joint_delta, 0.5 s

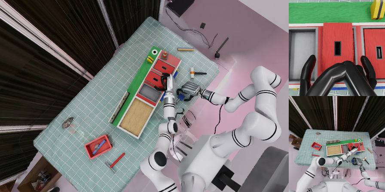R joints 12 -82 -1 -103 -66 62 -17, 272 -248 11, 5 73 -68, 100 -7 0, 49, tips -25 87 128, -44 125 153, -31 77 82, -45 76 74, -65 69 67. L joints -103 -117 -17 -56 29 36 101, 443 -211 128, 50 7 -87, 15 -99 1, 84, tips 26 78 135, 43 150 147, 39 79 96, 49 70 65, 58 73 48. Camera 351 26 1123, 10 -11 -99, -77 -63 -1

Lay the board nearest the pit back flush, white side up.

R499542501463494501505510i500502500l500500500 L513456501571565472454440t498507495i502487500r500500500
